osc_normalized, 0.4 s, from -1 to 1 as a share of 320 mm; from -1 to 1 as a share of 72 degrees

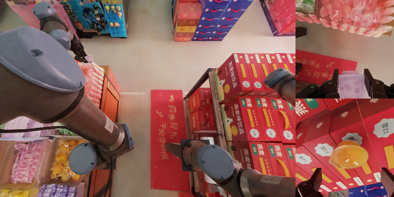R 391 -719 405, 47 -21 -86, 42 91 1, 87. L 553 405 363, 1 -4 -100, 97 23 0, 40. Camera 74 -6 1017, 32 2 -95, 2 -100 -2

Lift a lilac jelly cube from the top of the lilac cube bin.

[0.000, 0.000, 0.000, 0.000, 0.000, 0.000, -0.99, -0.043, -0.501, 0.124, 0.014, 0.001, -0.075, 0.44]
